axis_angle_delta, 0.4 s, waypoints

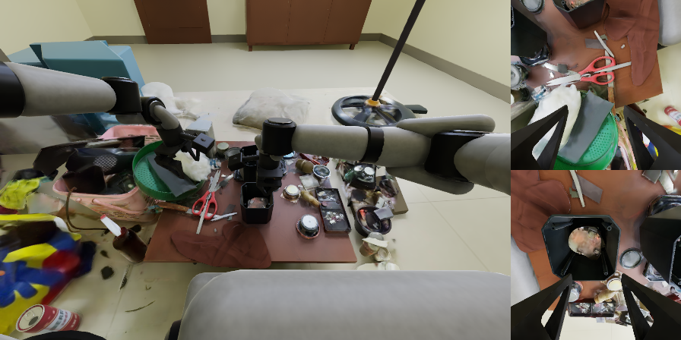R 447 27 128, 1 4 -100, 100 2 1, 67. L 466 253 181, -6 -16 -99, -94 35 0, 75. Base. Camera 66 62 578, 70 0 -72, 0 -100 1

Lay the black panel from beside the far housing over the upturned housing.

right position: 5.9 -5.3 0.7; rotation: 0.98 -0.12 0.17 13.1; gripper: 3.0
left position: 0.0 0.0 0.0; rotation: -0.88 -0.18 0.44 0.1; gripper: 7.6
base: 0.0 0.0 -0.1
